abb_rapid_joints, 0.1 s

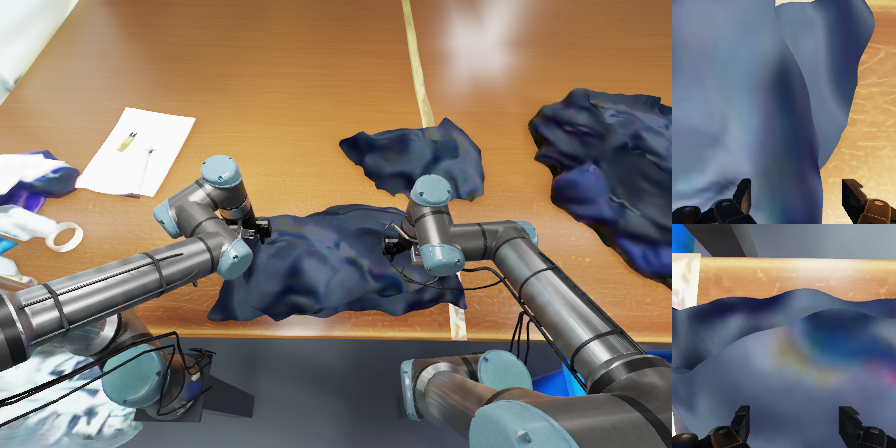R joints 95 -105 134 -118 -91 5, 317 -222 134, 0 -1 -100, -1 100 -1, 74. L joints 47 -98 129 -121 -90 -44, 366 217 129, 1 1 -100, -1 100 1, 75. Camera -100 -21 1004, 51 -1 -86, 1 -100 1
T_ROB_R: MoveAbsJ [95.2,-105.2,134.0,-118.4,-90.7,4.5], vmax, fine, tool0;
T_ROB_R: g_MoveTo 74.3;
T_ROB_L: MoveAbsJ [46.7,-97.5,129.1,-121.5,-89.6,-44.3], vmax, fine, tool0;
T_ROB_L: g_MoveTo 75.2;

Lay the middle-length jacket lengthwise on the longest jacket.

T_ROB_R: MoveAbsJ [95.2,-105.7,133.3,-117.3,-90.7,4.5], vmax, fine, tool0;
T_ROB_R: g_MoveTo 75.2;
T_ROB_L: MoveAbsJ [46.7,-97.9,128.7,-120.6,-89.6,-44.3], vmax, fine, tool0;
